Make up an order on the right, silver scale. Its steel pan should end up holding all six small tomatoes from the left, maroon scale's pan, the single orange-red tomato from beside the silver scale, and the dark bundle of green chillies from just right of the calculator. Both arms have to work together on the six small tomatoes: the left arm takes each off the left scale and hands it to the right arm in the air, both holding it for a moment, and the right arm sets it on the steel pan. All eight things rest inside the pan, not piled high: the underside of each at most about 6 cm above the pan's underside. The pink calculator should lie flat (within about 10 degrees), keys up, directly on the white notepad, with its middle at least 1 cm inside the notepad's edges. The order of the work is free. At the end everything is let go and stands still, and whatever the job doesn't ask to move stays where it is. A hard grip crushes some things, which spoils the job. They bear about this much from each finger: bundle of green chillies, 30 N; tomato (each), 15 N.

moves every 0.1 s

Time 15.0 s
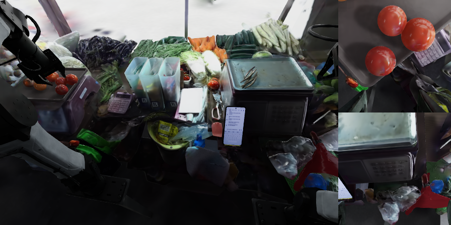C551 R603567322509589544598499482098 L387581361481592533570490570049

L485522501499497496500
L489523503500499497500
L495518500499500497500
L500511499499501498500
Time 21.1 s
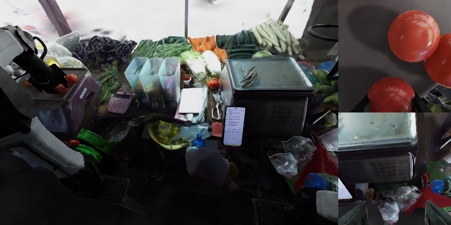C551 R603567322509589544598499482056 L381596364483593532568488572033

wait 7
R490501503504494500500
R480501505508488501500
R471501507512483501500
R465496510515480502500
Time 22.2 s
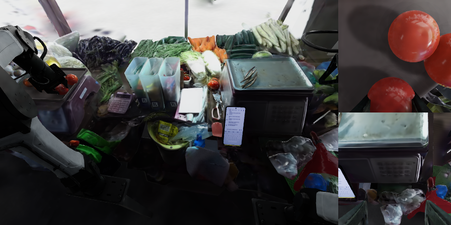C551 R598569322504587548600500491056 L381596364483593532568488572033

R460494514519477502500
R456495517520474503500
R448496519523469503500 L501491498
R443493521526466503500 L502481497
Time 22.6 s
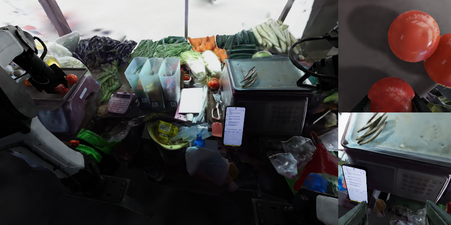C551 R585571325488579561599502516056 L381596364483593532568488572033

R439491522529464504500 L505461494
R438489522531463504500 L507443492502501500500
R437487522532463504500 L530442489509507497500
R437485522532462504500 L554452483513513492500
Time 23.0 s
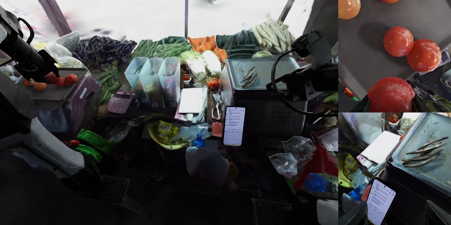C551 R566574331462563568587499550056 L383581363483591538569484570033

R436483521533462504500 L578467479518521488500
R437482520533462505500 L592473482523526486500
R436484518533462505500 L597481488526531483500
R436484517533462505500 L596483495528534482500
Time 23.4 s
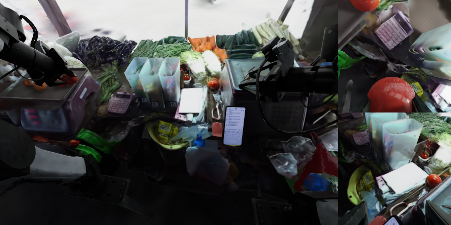C551 R548574337436544563564487575056 L410576354507583555579462548033

R436484514533462505500 L596484499529536480500
R437483512534462506500 L597482500529539479500
R441484509533463506500 L598480499529541477500
R444485506532464506500 L598479498529542476500
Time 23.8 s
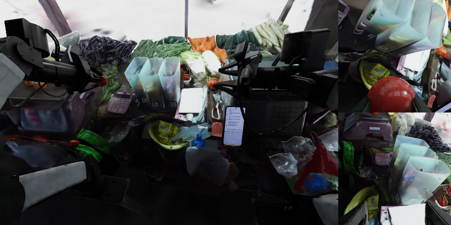C551 R529576342415528544536469588056 L439578351546565560579439507033

R448485503530466506500 L598478496529542475500
R450481503530468506500 L597476495529542474500
R459478501528472506500 L589472495529539475500
R467480499524476505500 L581469495529536476500
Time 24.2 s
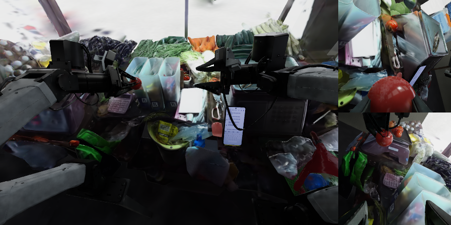C551 R515576346405518524514453587056 L466581348577544546560425471033

R474485497520480504500 L567468496526531479500
R476489497516482504500 L558469496524527481500
R477493497514483503500 L545469496522521484500
R477495498512484503500 L536472494519518486500
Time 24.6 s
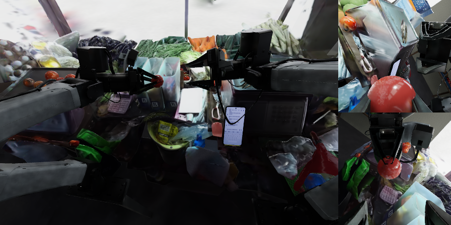C551 R507573347401512509500439579056 L486579348594523526533423445033

R478495498512484502500 L528474493517515488500
R478496498511484502500 L524477493515513489500
R485497497508488502500 L517481493512510492500
R492500494504492501500 L510483493509507494500
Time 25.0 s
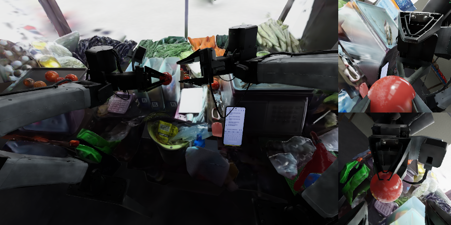C551 R501572348401510499492431572056 L492577347597514518522426437033

R497501493501495501500 L505484494508505496500
R498501495500496500500 L504487494507504497500
R498501495500496500500 L504489494506503497500
R498501496499497500500 L504489495505503497500
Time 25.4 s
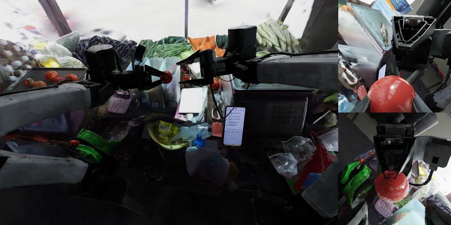C551 R501572347401510497491430571056 L493575347598511517520427434033

R498500497 L503491495504503498500
R498500498 L501494497503502499500
L501496498
L500496499
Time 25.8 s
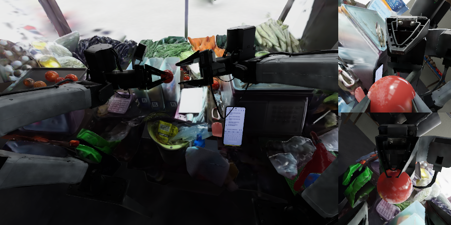C551 R501572347401510495490430571056 L493574346598510515517428433033

L500496500
L500497500
L500497500
L500497500
L500498500
hold
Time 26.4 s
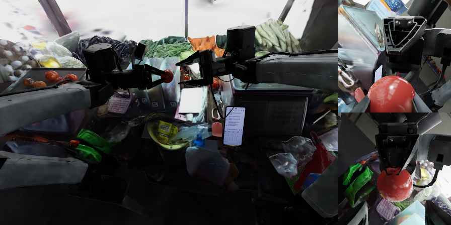C551 R501572347401510495490430571056 L494573346598509515517429431033

hold
hold
R492500499
R483500498
R477500497
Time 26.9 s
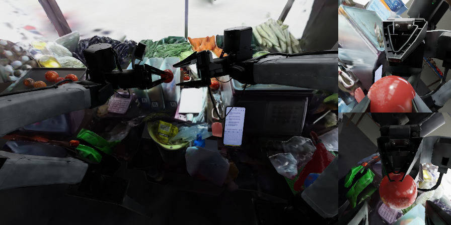C551 R498573345401510493488431572056 L494573346598509515517429431033

R476500500
R483499503502503500495
R489498506502504501495
R495498507502504501495
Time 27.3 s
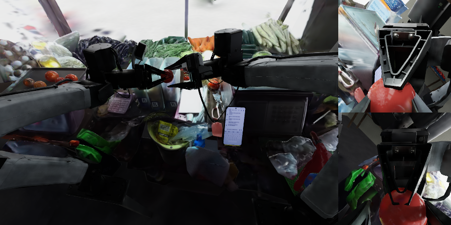C551 R492573344401510492487432572051 L494573346598510515517429431033

R498498506502503501495
R500499505502503500495
R500499505502503500495
R500499505502503500500
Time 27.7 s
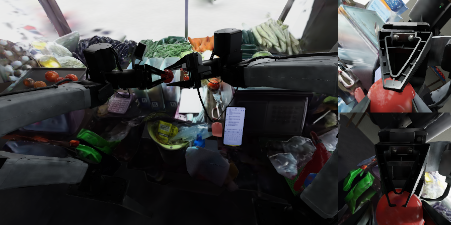C551 R491573344401510493488431572045 L494573346598510515517429432033

R500500504
R500500503
R500499502
hold
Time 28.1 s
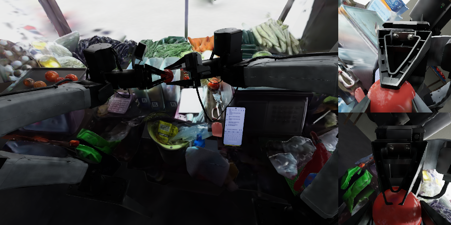C551 R491573345401510495489431571044 L494573346598510515517429432033

hold
R500500500500500500495
R500500499500499500495
R500500499500499500495
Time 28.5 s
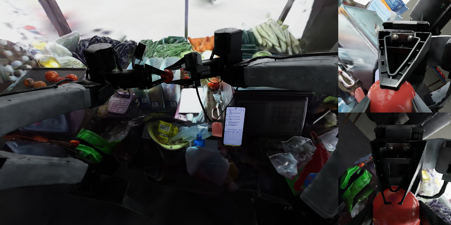C551 R491573345401510495490430571039 L494573346598510515517429432033

R500500499500499500495
R500500499500499500495
R500500499500499500495
R500500499500499500495
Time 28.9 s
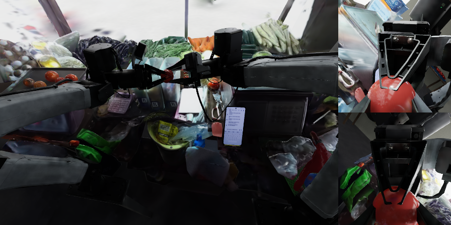C551 R491573345401510495490430571033 L494573346598510515517429432033

hold
hold
hold
hold
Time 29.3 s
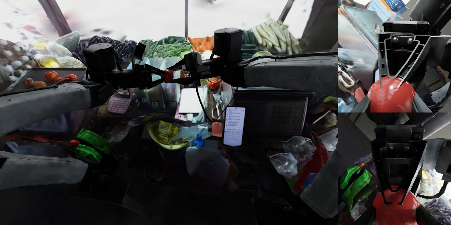C551 R491573345401510495490430571033 L494573346598510515517429432033

hold
hold
hold
hold
L500500500500500500524
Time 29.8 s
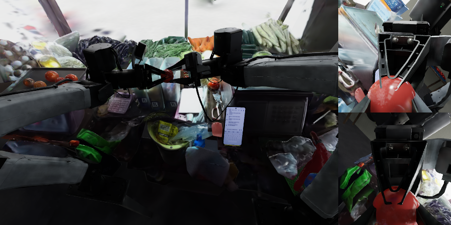C551 R491573345401510495489430571033 L494573346598509515517429431037

L500500500500500500524
L500500500499500500514
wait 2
L500502500
R511498502 L489501498
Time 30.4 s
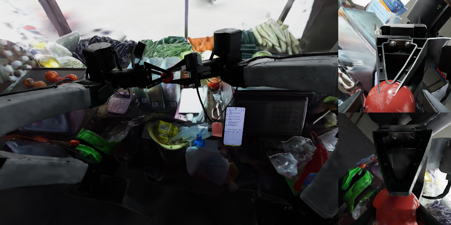C551 R491573345401510494489431571033 L494572346598509515517430431056

R521497503 L478500496
R544495504497507499500 L455499494496497500500
R564493506494513498500 L437501494493494501500
R573490506487526495500 L429508500482483503500
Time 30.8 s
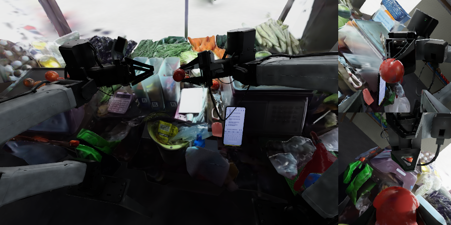C551 R504573348401512503494434575033 L478568347597508525523430432056

R570488505482534493500 L432516505470475503500
R565493505476541491500 L438518511462468502500
R564500510471546490500 L440518516459464502500
R567508515467550491500 L439521519457460502500
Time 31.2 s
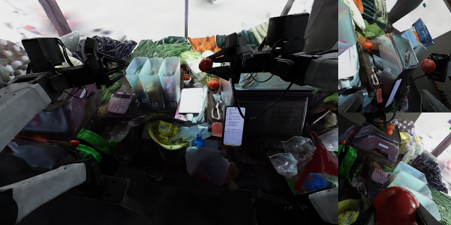C551 R524566349409522536519447582033 L457567353583521552543417464056

R573515519465552491500 L437524520455457502500
R578518520464554493500 L434527520454455502500
R583516521466554494500 L431529520454453501500
R589511522468555496500 L426530517455451502500
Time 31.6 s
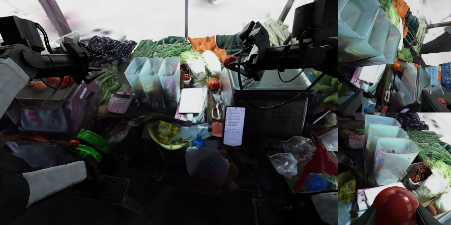C551 R546570355437544564557470577033 L438567361554545571550415516056

R594510522470555498500 L422530514456450502500
R597513524472554501500 L417530511457449503496
R598520526473553504500 L412530507457449503500
R595524525474550506500 L410531502459450504500
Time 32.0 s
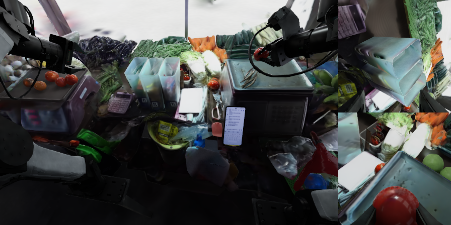C551 R571571363469560573586485549033 L417569369522568569535428560052

R591520523477548507500 L409530497461451504500
R578514518482542506500 L417533492465456504500
R567510513485537505500 L423534490468460504500
R551508507488529504500 L440539488474470502500
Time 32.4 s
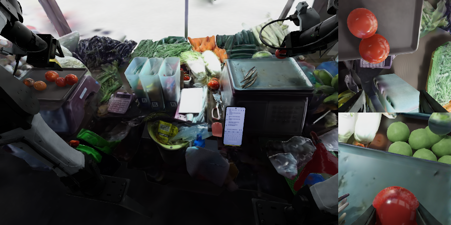C551 R595576372494574567599497511033 L390573375492586551505450586052

R542506504491523503500 L454541489480479501500
R533505500493518502500 L469542489485487500500
R528504499494516501500 L476538493489493500500
R521502499496512500500 L485531494492496500500
